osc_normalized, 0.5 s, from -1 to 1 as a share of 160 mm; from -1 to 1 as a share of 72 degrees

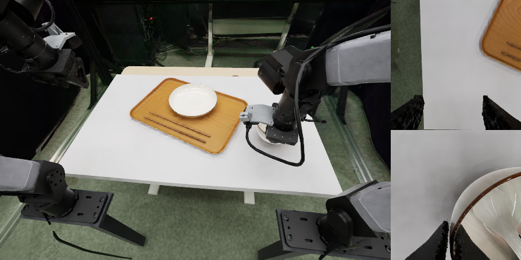R 213 -215 55, 14 -4 -99, 96 -24 15, 9. L 263 330 188, 32 -1 -95, -1 -100 0, 59. Camera -98 -54 465, 62 11 -78, 11 -99 -6

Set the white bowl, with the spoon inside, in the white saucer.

[0.003, 0.004, 0.040, 0.000, 0.002, 0.006, 1.00, 0.000, 0.000, 0.000, 0.000, 0.000, 0.000, -0.28]
